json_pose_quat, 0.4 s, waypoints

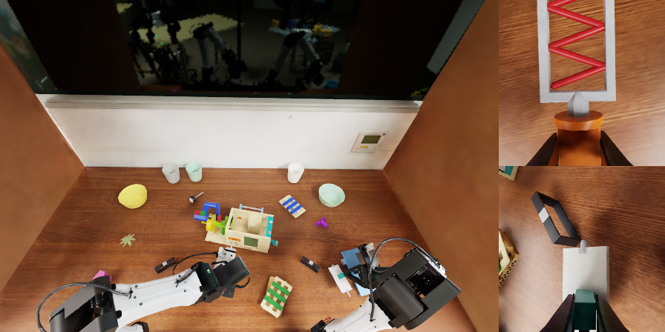R 200 -400 80, 32 65 -69, 26 -76 -59, 12. L 187 31 63, 37 -6 -93, -20 -98 -1, 22. Camera -57 -32 886, 69 -3 -73, -1 -100 3
{"right": {"position": [0.200, -0.400, 0.080], "rotation": [0.337, -0.917, -0.069, -0.201], "gripper": 0.012}, "left": {"position": [0.187, 0.031, 0.063], "rotation": [0.013, 0.976, -0.102, 0.192], "gripper": 0.022}}

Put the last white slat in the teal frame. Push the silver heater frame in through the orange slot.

{"right": {"position": [0.190, -0.395, 0.060], "rotation": [0.348, -0.915, -0.087, -0.185], "gripper": 0.000}, "left": {"position": [0.192, 0.023, 0.068], "rotation": [0.024, 0.975, -0.104, 0.195], "gripper": 0.011}}
